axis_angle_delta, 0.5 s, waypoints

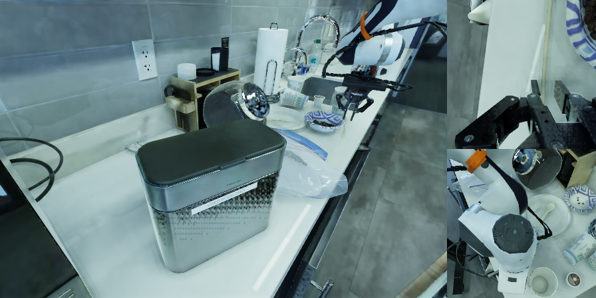R 576 -277 33, -2 0 -100, 83 56 -2, 25. Camera 86 570 405, 74 -39 -55, -46 -89 2

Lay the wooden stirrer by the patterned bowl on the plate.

position: 0.3 -0.4 -1.8; rotation: 0.11 -0.99 0.07 1.5; gripper: 2.5
